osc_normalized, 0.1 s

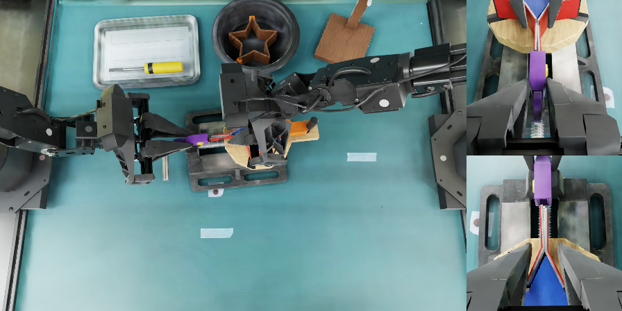R 36 13 95, -6 61 -79, 99 10 0, 20. L 26 97 92, 10 -89 -44, -99 -11 -1, 13. Camera -139 0 674, 23 2 -97, 0 -100 -2

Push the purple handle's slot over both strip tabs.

[0.000, 0.000, 0.000, 0.000, 0.000, 0.000, 1.00, 0.000, -0.016, 0.006, -0.004, 0.004, 0.004, 1.00]
